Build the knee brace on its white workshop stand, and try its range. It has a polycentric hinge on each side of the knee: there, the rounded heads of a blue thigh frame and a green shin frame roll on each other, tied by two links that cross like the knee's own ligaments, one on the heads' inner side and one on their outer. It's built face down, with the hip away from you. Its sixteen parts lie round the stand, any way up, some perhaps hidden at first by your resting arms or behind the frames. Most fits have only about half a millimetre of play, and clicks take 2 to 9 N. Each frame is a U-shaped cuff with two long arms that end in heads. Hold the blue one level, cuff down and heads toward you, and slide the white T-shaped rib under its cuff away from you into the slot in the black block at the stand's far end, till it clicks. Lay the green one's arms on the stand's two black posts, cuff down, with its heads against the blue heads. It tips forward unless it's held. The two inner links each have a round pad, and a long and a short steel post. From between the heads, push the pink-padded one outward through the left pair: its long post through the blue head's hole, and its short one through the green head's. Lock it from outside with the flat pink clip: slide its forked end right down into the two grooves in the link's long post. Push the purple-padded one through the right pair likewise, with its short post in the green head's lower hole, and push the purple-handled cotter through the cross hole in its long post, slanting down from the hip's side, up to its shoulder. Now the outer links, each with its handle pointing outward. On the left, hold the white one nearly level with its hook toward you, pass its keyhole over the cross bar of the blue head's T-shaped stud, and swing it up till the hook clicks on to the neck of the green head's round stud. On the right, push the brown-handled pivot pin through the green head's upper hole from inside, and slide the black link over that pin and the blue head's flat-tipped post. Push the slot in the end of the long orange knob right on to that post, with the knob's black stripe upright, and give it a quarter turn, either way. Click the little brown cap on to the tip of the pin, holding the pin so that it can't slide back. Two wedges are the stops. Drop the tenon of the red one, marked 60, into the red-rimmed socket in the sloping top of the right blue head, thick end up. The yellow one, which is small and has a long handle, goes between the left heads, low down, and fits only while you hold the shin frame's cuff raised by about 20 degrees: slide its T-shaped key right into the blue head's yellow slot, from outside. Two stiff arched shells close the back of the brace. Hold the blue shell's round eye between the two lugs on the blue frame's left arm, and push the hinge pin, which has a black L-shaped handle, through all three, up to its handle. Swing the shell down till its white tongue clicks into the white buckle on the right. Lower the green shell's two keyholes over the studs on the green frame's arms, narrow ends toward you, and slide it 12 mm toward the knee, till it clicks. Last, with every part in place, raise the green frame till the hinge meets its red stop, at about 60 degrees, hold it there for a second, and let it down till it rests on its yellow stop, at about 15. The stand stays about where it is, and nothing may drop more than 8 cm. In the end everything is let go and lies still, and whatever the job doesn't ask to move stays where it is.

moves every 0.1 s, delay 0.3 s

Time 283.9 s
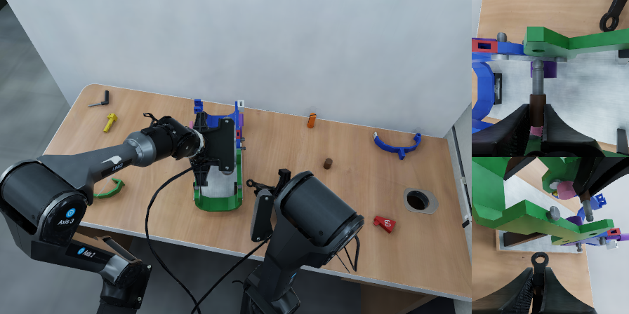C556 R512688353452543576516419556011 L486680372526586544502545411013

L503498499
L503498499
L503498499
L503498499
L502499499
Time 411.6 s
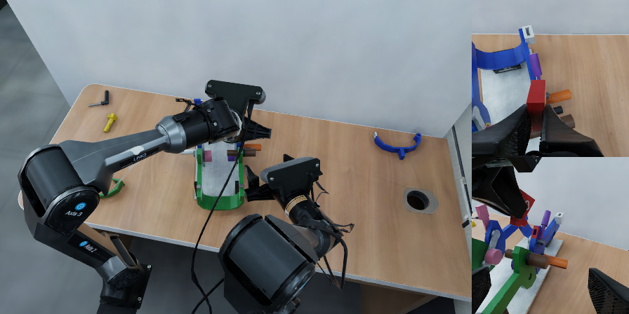C556 R516670360465529589594509534090 L500662376517581557597496478012

R503514510496502503500 L501506502501498502490
R503508506 L500506503502497503490
R503503504 L500506503503496503490
R502500503 L500508503504494503490
R502499502 L500508503504494503490
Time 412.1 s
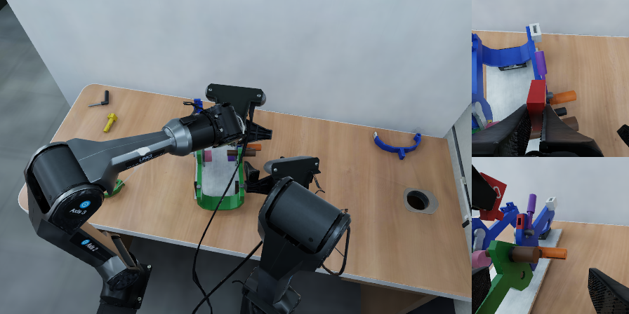C556 R516678366464532588593524529090 L500663377512580558599497483012

R502500502 L500507504505494503490
R503500502 L500506504505494503490
R502500501 L500505504506494502490
L501505504506494502490
L501504504506494502490
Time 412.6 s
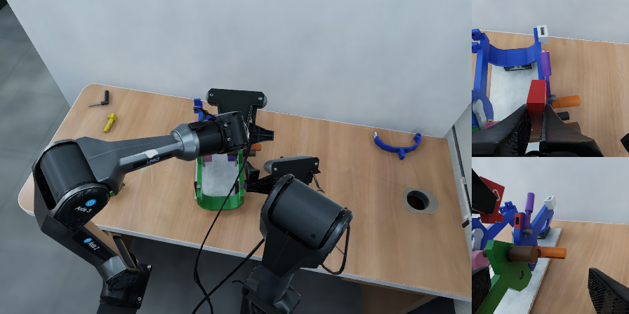C556 R516679366465532588593524529090 L500665377507578563600499491012

L502504504506495501490
L502503504507495501490
L503503504507495501490
L502503505506497501490
L501504506504498502490
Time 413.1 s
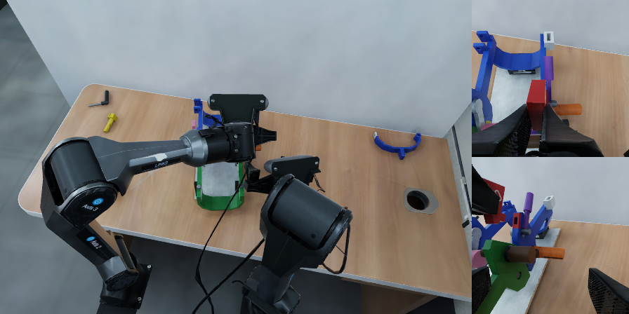C556 R516679366465533588593523529090 L500665378502573568600498499012

L500505506503499502490
L501505506
L501504505
L501503504
L501503504
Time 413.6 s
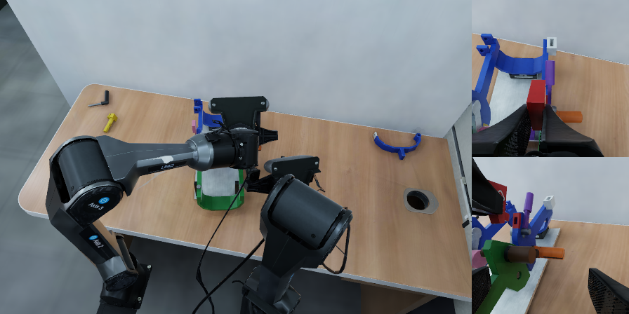C556 R516679366465533588593523529090 L500666379499570572600497504012

L501503504
L501503503
L501501502
L502501501
L502500500
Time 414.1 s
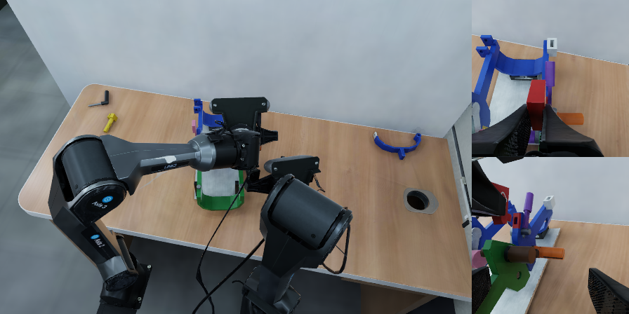C556 R516679366465533588593523529090 L500667380498569573600499504012

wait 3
L501501502
L501503503
L501502503
L501501502
hold
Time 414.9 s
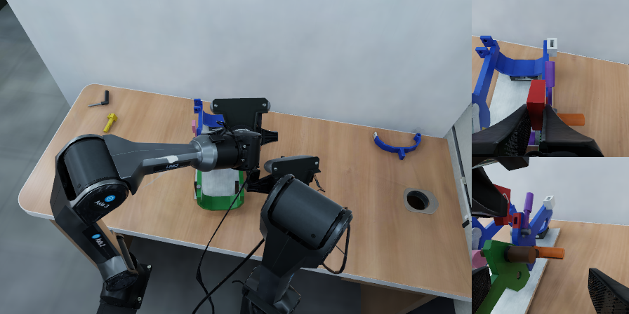C556 R516679366465533588593523529090 L501667380498569573600500504012

hold
hold
L500500502
L500500502
L500500502
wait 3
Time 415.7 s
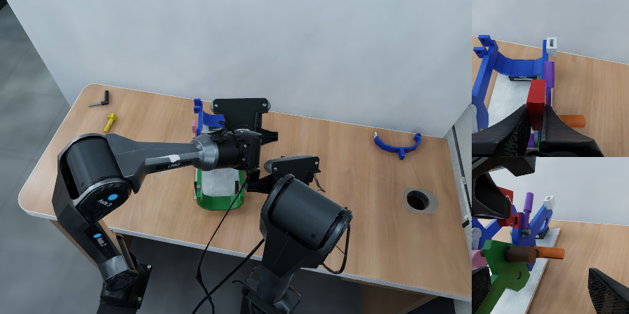C556 R516679366465533588593523529090 L501668381498569573600500504012

L501500502
L501501503
L501502503
L501502503
L501501502
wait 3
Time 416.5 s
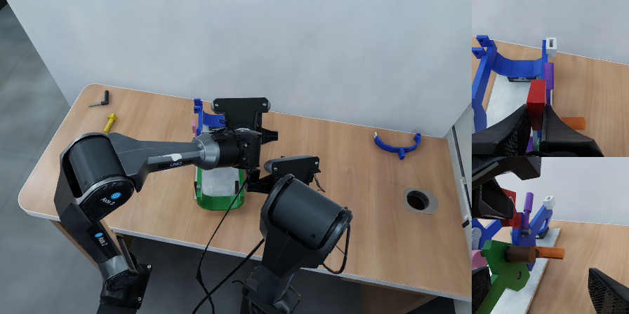C556 R516679366465533588593523529090 L501669382498569573600500504012

L500501502499500499490
L500503504
L500505505
L500505505
L500503503
L501501502
hold
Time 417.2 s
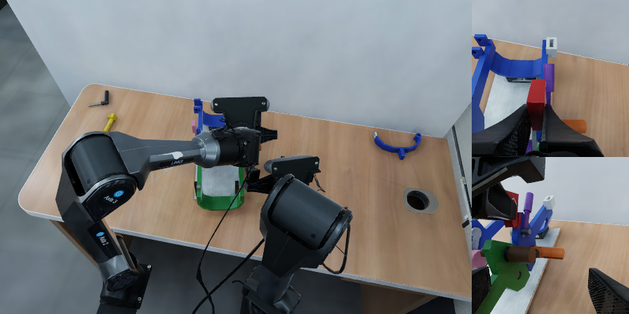C556 R516679366465533588593523529090 L501670383498569572600499504012

hold
L501500500500501500514
L502500499500501500510
L502500499500500500507
hold
hold
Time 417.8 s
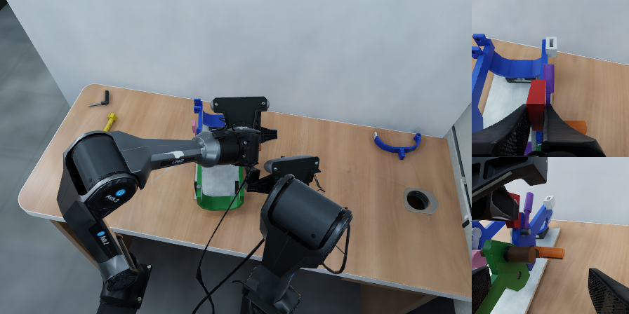C556 R516679366465533588593523529090 L501671384498569572600499504018

hold
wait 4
L499498497500500500506
L499496495500500500506
L499494493
L499491491
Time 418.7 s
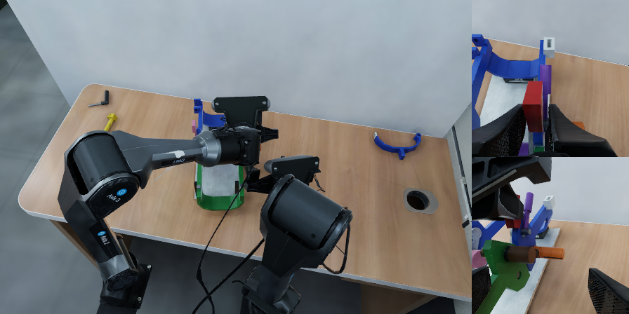C556 R516679366465533588593523529090 L501671384499569572600498504023

L498490490
L498489490
L498486490
L498483489500499499500
L496480494500497497500
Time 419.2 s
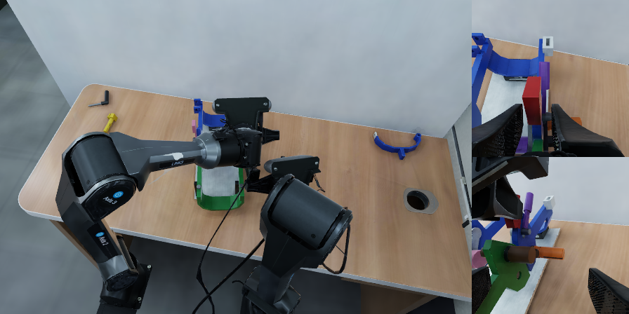C556 R516679366465533588593523529090 L502669382499569572600498504027

L494478499499496496500
L493477503499495495500
L493477504499495494500
L491477504499494494500
L491476503499495494500
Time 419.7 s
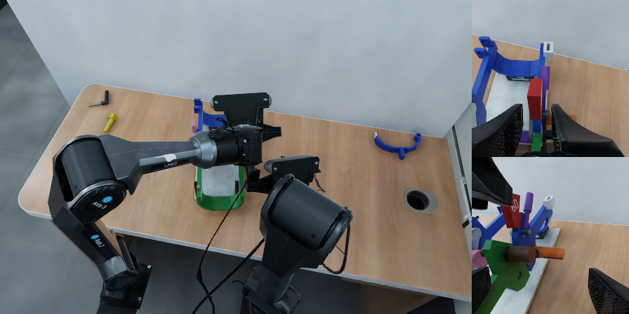C556 R516679366465533588593523529090 L502663380500569572600494506027

L490470503498494492500
L489465504498493490500
L486455503498493487500
L484448502498493485500
L482439499498494483500
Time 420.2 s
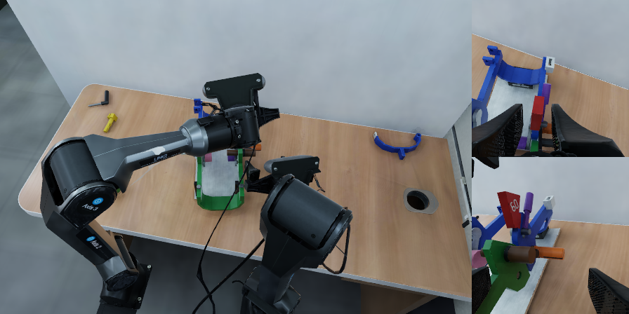C556 R517679366465533588593523529090 L501654382502570571598485513027

L480434496498495481500
L477446495496494481500
L474460495494493482500
L471490500491489485500
L470512504488486488500
